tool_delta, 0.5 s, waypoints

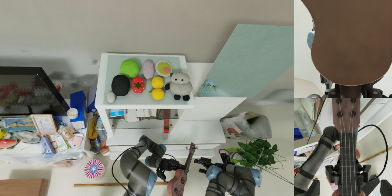R 386 1049 145, -69 67 26, 51 71 -49, 88. L 325 1084 128, 67 -69 -27, 53 70 -48, 33. Camera 1774, 7 86 50, 100 -8 0

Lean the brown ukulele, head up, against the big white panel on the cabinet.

R500500523497500497477 L500500500500500500468
